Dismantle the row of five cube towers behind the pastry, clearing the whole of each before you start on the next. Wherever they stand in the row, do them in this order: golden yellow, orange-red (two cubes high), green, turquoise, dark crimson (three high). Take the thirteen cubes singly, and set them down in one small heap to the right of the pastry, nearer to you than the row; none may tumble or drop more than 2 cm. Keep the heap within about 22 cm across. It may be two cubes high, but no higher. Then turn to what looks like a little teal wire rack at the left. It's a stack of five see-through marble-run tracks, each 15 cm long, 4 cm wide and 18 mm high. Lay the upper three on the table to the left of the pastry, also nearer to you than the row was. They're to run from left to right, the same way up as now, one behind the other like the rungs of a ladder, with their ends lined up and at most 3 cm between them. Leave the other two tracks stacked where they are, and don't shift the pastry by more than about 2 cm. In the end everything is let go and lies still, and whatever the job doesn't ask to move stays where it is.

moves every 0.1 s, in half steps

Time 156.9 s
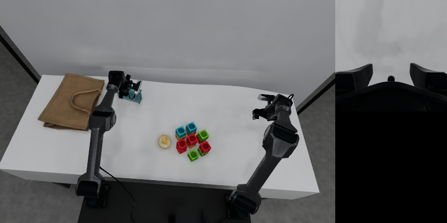C560 R627745384501599517401499512069 L441756436509595530529469590041

L498500499500500500535
L499498502500500500515
L499494504503500499505
L501494503
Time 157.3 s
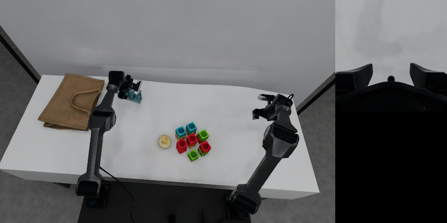C560 R627745384501599517401499512069 L441757436509595529529469591076

hold
hold
L501504498494504487500
L503514492487510472500
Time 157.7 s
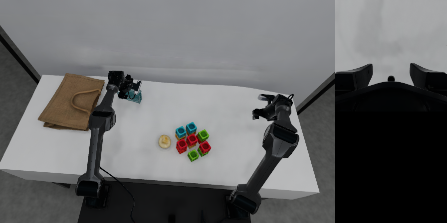C560 R627745384501599517401499512069 L442756437513595530529468590076

L503510488482516462500
L499508476485516457500
L503506481491510470500
L507504490495506485500
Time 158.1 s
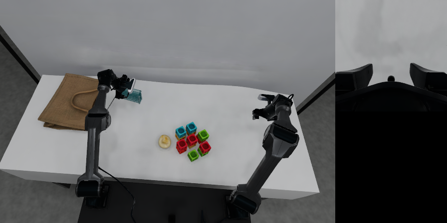C560 R627745384501599517401499512069 L441756435533591524528466590076

L508510491496502495500
L511512490
L510508492
L508500498
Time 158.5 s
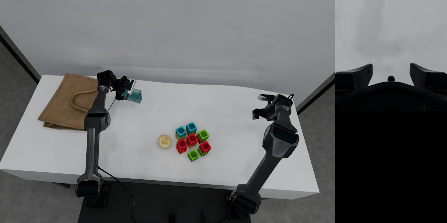C560 R627745384501599517401499512069 L441758433534591522528468591076

L507496500
L504498501
hold
hold
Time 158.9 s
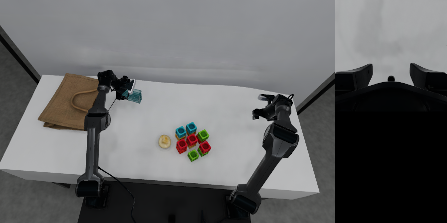C560 R627745384501599517401499512069 L442757434535591522528467590076

hold
hold
hold
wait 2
L502496504506498506500
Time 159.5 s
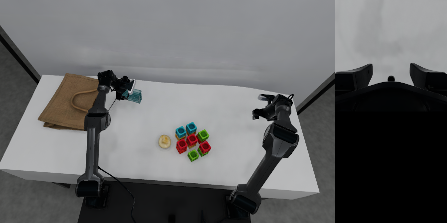C560 R627745384501599517401499512069 L442757433535591522528468590076

L504492505513496513500
L508488510522494521493
L507486514527492525493
L505486515527490525479
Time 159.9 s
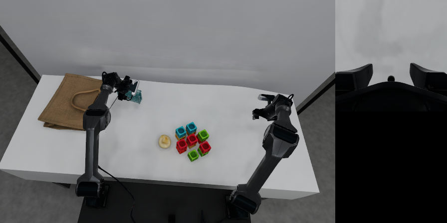C560 R627745384501599517401499512069 L444755434525591532529461587065

L500488514526488522482
L497492512518490516485
L496494509512494510493
L494496506506496506500
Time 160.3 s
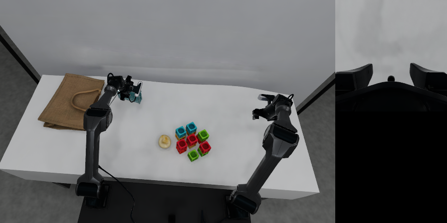C560 R627745384501599517401499512069 L445754436516589542529455585046

L493498503
L493498503
L494500501
L496500502
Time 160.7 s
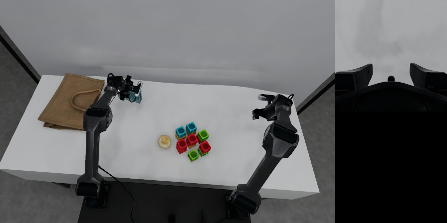C560 R627745384501599517401499512069 L444754436515589542529455585046

L496500502
hold
hold
hold
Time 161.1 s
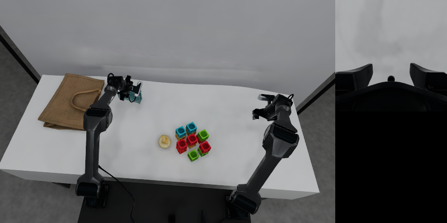C560 R627745384501599517401499512069 L444754436515589542529455585046

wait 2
L501502503
L501504503
L501506503
L501508503
L501510503
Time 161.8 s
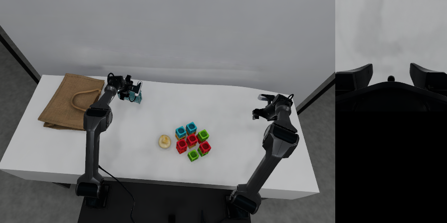C560 R627745384501599517401499512069 L444753436515589543529454584046

L501514503
L502516501
L502516501
L503514499
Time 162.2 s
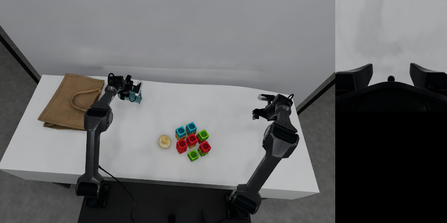C560 R627745384501599517401499512069 L444754437515589544529454584046

L501514498
L500514500
L500514500
L500516500
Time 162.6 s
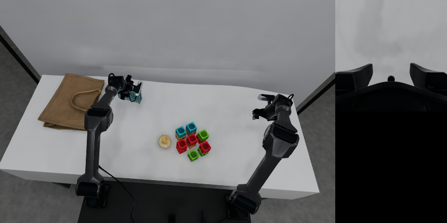C560 R627745384501599517401499512069 L444755438515589544529454584046

L501516498
L499516497
L501516498
L501516498
